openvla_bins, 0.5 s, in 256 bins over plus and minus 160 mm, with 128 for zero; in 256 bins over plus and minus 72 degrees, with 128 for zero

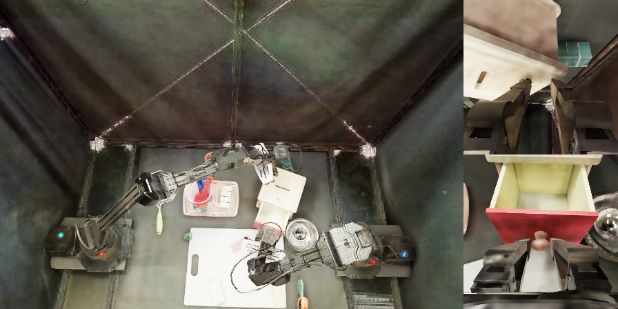R 131 294 1186, 25 -41 88, 95 30 -13, 24. L 167 59 1233, 60 25 76, -20 -88 43, 20. Camera 1253, 2 -44 -90

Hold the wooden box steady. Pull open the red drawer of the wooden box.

126 134 125 128 128 128 0 128 128 128 128 128 128 91
